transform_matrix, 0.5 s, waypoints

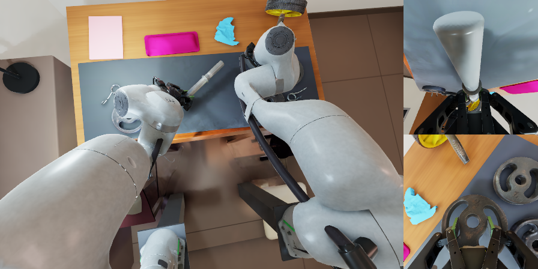R 742 -219 65, 33 -29 -90, -77 -63 -8, 68. L 624 114 51, 26 -53 -81, 83 56 -9, 28. Camera 396 136 737, 7 -8 -99, -14 -99 7
right matrix: 0.544 -0.772 0.329 0.742 -0.718 -0.631 -0.293 -0.219 0.434 -0.077 -0.898 0.065; gripper: 0.068
left matrix: -0.500 0.825 0.263 0.624 0.643 0.557 -0.526 0.114 -0.580 -0.094 -0.809 0.051; gripper: 0.028

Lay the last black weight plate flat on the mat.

right matrix: 0.474 -0.800 0.367 0.736 -0.638 -0.599 -0.483 -0.219 0.607 -0.005 -0.795 0.029; gripper: 0.028
left matrix: -0.472 0.826 0.309 0.625 0.667 0.564 -0.487 0.115 -0.577 -0.024 -0.817 0.034; gripper: 0.000
